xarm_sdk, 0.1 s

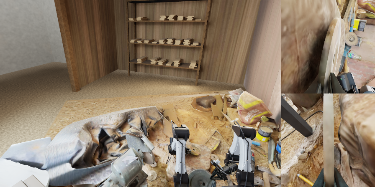R 151 -86 -35, -9 86 -51, 90 -15 -41, 9. L 354 21 24, 31 -88 -35, 13 -33 94, 10. Camera -621 455 998, 91 -3 -41, -3 -100 0
right.set_servo_cartesian([150.8, -86.3, -34.6, -141.3, -49.4, 49.4])
right.set_gripper_position(74)
left.set_servo_cartesian([353.9, 21.1, 23.6, 110.6, 0.6, 19.6])
left.set_gripper_position(82)

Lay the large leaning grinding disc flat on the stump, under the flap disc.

right.set_servo_cartesian([153.4, -86.5, -25.1, -139.7, -49.6, 47.2])
right.set_gripper_position(0)
left.set_servo_cartesian([353.3, 18.9, 38.9, 110.4, 0.2, 19.5])
left.set_gripper_position(0)
